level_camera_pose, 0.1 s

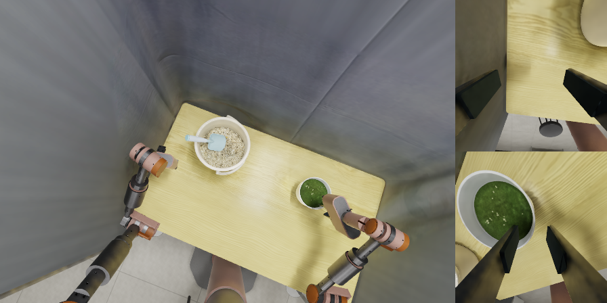R 381 966 -53, -5 99 12, 42 13 -90, 35. L -259 957 129, -1 100 2, 98 2 -21, 78. Camera 1117, 0 98 18, 100 0 0
R595742237495599512542513410035 L435739282499600502598502479078

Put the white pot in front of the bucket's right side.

R596748238494599512540513409030 L438731284499600501600501508071
